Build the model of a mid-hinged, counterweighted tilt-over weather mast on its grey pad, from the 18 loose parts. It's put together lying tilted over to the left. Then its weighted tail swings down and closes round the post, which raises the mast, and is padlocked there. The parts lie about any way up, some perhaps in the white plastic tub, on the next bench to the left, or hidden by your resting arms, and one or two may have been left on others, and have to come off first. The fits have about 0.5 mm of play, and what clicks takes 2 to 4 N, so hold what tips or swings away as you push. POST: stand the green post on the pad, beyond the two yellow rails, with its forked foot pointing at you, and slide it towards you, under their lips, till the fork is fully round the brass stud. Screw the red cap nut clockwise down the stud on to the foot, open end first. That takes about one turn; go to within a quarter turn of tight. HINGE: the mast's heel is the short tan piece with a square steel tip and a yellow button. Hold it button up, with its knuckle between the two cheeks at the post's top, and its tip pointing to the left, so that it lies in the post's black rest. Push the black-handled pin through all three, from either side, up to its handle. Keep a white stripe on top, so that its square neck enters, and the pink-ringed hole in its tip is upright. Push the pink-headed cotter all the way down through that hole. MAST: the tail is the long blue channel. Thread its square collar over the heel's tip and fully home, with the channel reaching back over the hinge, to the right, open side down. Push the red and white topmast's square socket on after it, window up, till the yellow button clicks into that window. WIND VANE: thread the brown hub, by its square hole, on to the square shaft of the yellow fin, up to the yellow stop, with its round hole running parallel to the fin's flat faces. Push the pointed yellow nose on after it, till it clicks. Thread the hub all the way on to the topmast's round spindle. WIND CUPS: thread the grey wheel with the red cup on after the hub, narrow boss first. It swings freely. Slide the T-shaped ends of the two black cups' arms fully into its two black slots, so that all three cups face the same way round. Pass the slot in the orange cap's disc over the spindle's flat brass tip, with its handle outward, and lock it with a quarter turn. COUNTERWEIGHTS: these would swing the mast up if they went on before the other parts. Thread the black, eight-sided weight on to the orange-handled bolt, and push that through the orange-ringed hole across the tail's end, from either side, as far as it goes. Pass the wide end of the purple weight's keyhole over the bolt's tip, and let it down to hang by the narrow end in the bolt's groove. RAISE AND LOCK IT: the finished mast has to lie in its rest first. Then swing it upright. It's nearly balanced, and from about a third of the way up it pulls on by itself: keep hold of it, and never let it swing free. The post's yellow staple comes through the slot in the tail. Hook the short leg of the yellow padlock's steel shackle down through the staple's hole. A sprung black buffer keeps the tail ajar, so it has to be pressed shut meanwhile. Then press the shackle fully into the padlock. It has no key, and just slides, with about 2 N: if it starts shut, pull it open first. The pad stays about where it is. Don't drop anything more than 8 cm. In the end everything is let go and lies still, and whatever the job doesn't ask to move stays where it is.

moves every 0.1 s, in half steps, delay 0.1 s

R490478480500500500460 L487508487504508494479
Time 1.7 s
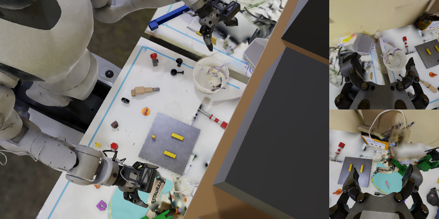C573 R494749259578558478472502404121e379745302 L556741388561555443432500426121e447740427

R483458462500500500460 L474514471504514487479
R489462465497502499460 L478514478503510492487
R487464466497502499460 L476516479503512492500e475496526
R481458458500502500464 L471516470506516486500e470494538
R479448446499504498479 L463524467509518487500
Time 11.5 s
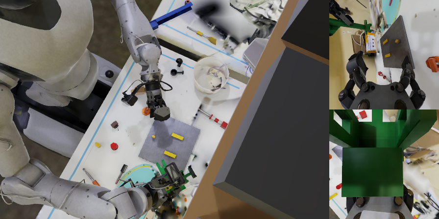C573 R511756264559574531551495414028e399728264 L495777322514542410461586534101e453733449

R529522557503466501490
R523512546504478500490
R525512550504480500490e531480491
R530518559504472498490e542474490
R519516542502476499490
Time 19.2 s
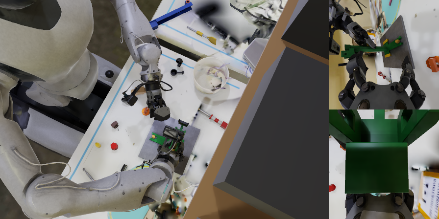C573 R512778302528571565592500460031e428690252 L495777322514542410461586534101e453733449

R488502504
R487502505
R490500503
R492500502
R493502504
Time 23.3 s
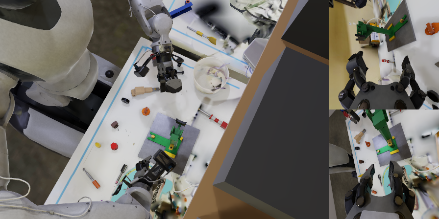C573 R492757282521571567569538438039e410672241 L505765345514542410461586534100e455720467

R466476472500526522500
R462484479496528522500
R456494493491528522500e445492490
R456500502488526522500e444498490
R456508515488524520500
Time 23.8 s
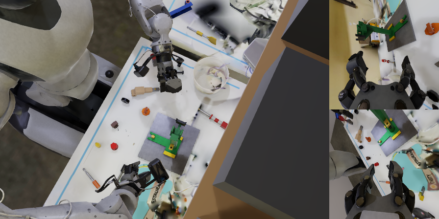C573 R480755278519578559541548423039e400666239 L505764345514542410461586534100e455720467

R457518522482524518500
R455528530479522515500
R455530534477520516500
R473516522487510509500
R479520524486508507500e504506500
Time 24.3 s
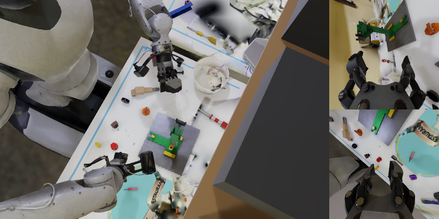C573 R468762284514590542517539410039e394666238 L505764345514542410461586534100e455720467

R473534527476514510500
R472528534484508508500
R472528534484506508500
R470538533478512509500
R471532535482508509500
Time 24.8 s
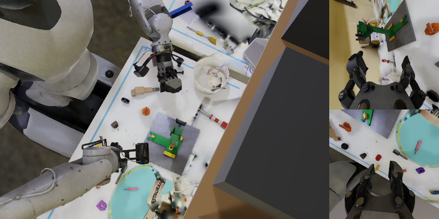C573 R461771290510597524503524403039e399667238 L505764345514542410461586534100e455720467

R473530531485506510500
R480528528484506508500
R480524528486504507500
R487520522488504504500e534524510
R494512514492502502500e522518507
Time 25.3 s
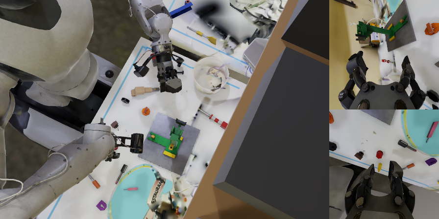C573 R453778297503600509495509401039e410670241 L505764345514542410461586534100e455720467

R496510513495502503500
R498508510494504501500
R499508507494502501500
R499508507496502500500
R501508506496502500500
